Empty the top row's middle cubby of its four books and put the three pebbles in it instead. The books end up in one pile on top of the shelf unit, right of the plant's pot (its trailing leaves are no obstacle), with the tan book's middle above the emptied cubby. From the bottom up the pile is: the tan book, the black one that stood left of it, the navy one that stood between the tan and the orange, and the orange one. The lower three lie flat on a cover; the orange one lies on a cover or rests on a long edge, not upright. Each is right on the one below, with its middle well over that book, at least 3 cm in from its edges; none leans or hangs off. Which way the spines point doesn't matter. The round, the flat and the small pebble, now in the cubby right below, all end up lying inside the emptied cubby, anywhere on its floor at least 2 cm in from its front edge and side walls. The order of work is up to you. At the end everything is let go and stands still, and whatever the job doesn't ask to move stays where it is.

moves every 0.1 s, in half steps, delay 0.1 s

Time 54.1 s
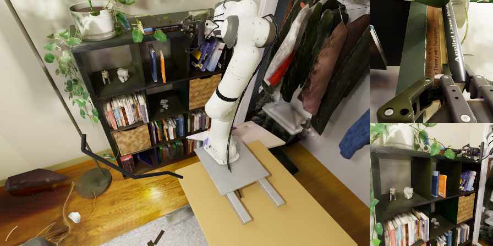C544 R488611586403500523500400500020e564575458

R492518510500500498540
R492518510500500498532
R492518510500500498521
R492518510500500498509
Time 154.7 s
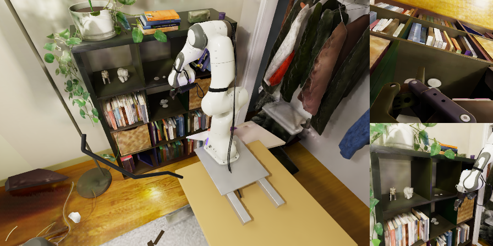C544 R487740565489598516420500439080e530591493

R499572513508498506500
R490576517511498510500
R486586520513498511500
R489570515510498508500
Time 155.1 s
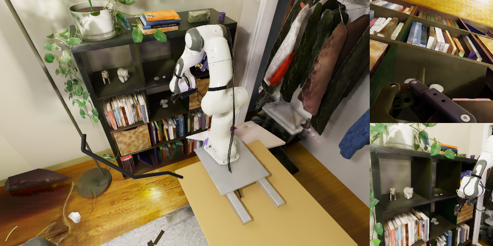C544 R487753566486597519420500440080e527599502

R484574518512498509500
R477574524515498511500
R470578530517498512500
R477562524515498511500
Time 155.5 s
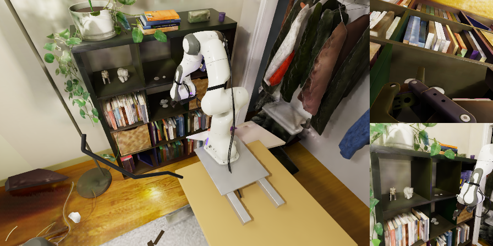C544 R485765568482595524420500440080e524610510

R473562533515500511500
R467560543517502510500
R459560553519502512500
R465546545517502510500
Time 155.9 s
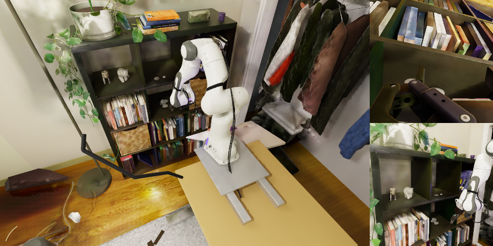C544 R481775573477593529420499440080e521622516

R461542552519504510500
R457536561519506510500
R449534574521508511500
R456524560516506508500
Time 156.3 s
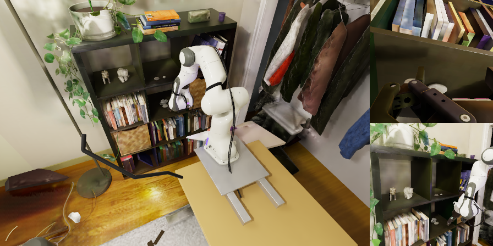C544 R476781579474590535419499442080e519631519

R453522564516508508500
R451518569518510508500
R445514579519512510500
R452510565516510508500
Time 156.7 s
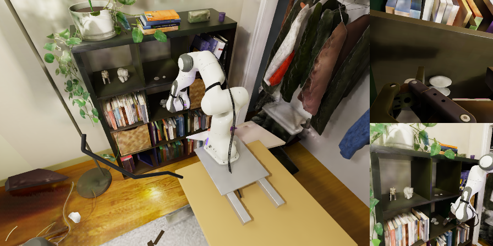C544 R469785589471586542417499445080e517642521

R456510560516510508500
R466510555514508507500
R469508552514508505500
R475506549512508506500
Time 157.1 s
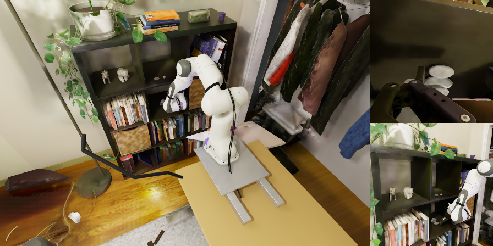C544 R463788597469583547416499446080e514649521

R477504542511508504500
R484502528509508502500
R489500523506506501500
R490500521504504499500
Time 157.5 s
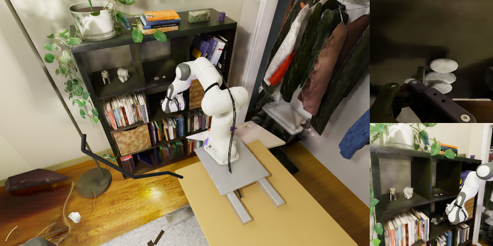C544 R460789601468581550415499448080e513654520

R493498522
R495500524
R495500524
R494500520
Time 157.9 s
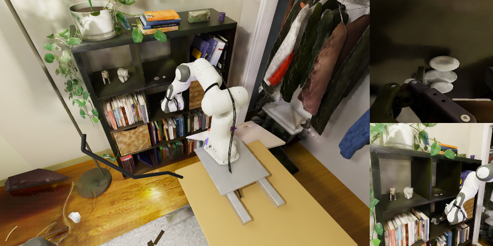C544 R459790604468581550415499448080e513656520

R495500514
R498498509
R499496504
R501496504
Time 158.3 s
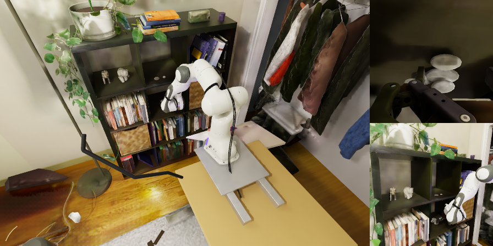C544 R458791605468581550415499448080e513658520

R501494504
R501494504
R501494504
R501494504
R500494502
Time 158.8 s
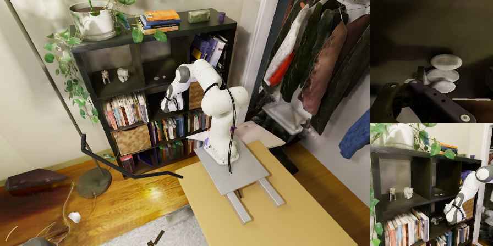C544 R458791606469580551414499448080e513658520

R500496500
R500496500
R502496501
R504496501
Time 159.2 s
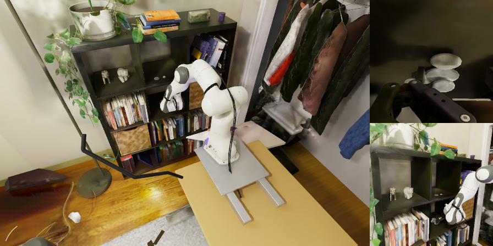C544 R458790606469580551414500449080e511658519

R504496501
R504496501
R504496499
R504496499
R504496499
R502496500
R502496500
R502496500
R502496500
R502496500
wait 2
R494514512
R486532526502500501500
R479546534
R476560538
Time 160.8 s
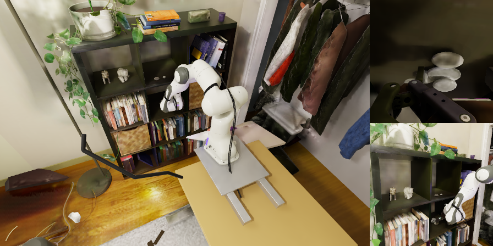C544 R457791608470580551414500449080e511661519

R476564537
R478560536
R481550531
R484540526
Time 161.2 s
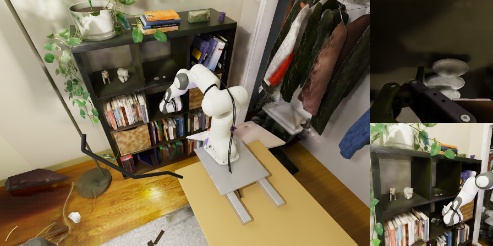C544 R455798611469580551414500449080e511669518

R488528519
R491520514
R496514509
R497510507
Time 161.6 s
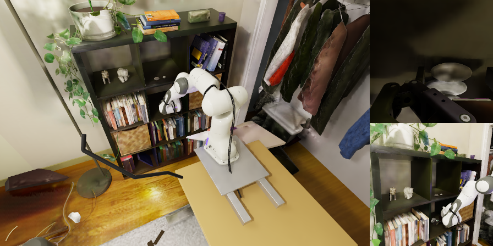C544 R453801613469579552414500449080e511675516

R501510504500502500460
R501510504500502500460
R500512502500502500460
R500512502498502500460
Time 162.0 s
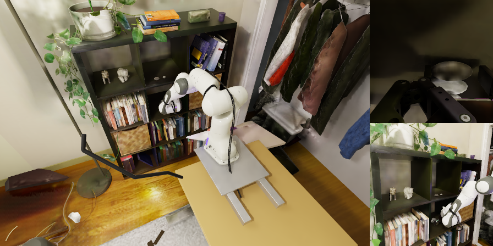C544 R453800614469579553414500449060e511675516

R500512502498500500460
R503512503498500500460
R503512503498500500460
R503512503
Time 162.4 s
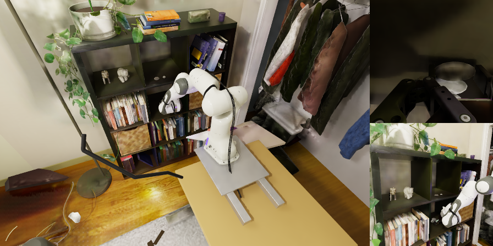C544 R453800614469579552414500449055e511675516

R503512503
R503512503
R502512501
R506494492
R511478485
R522456464
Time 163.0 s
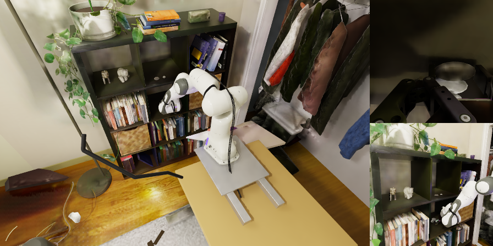C544 R453800614469579553414500449055e511674516

R534432443
R530436446
R522448452
R512460462
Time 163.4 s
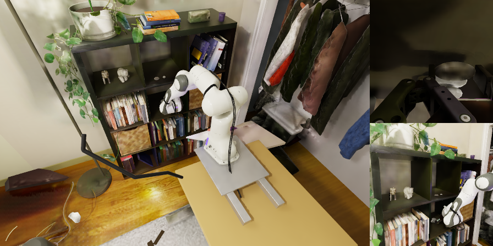C544 R456795611470579554413501450055e511668518

R506472472
R505480476
R504484481
R504484483
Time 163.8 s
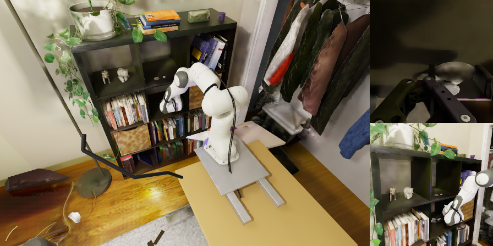C544 R457794609470580553413501450055e510664518

R503482485
R501482485
R501482485
R501482485
R501482485
R501480485
R501484485
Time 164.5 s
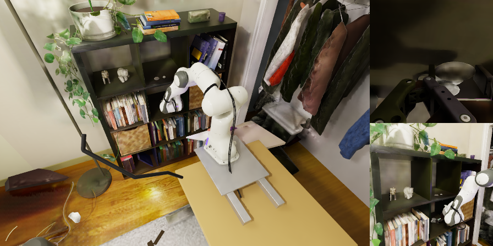C544 R457793609469579553413500450055e511664518

R503490487
R505496486
R505500486
R505502486
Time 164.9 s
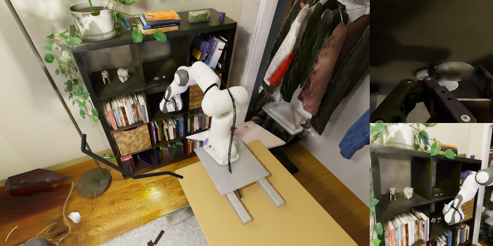C544 R457792609469579553413500450055e511662519

R503502487
R503500487
R504500489
R502500491
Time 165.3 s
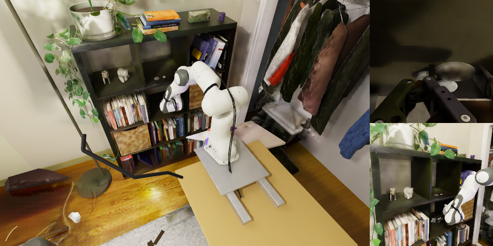C544 R457792608469579552413500450055e511662519

R503500493
R503500493
R503500493
R517490469495498497490
R534482445492498494490
R548474423488496493490
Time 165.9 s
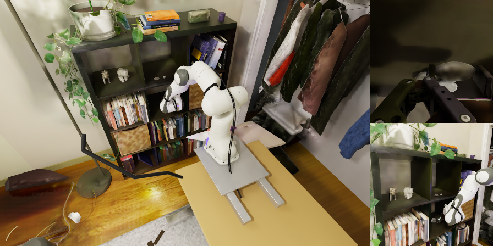C544 R458792607469580552413500450055e511660519

R545474428490496492490
R548470423488496493490
R551468418486496491490
R555466411486494491490
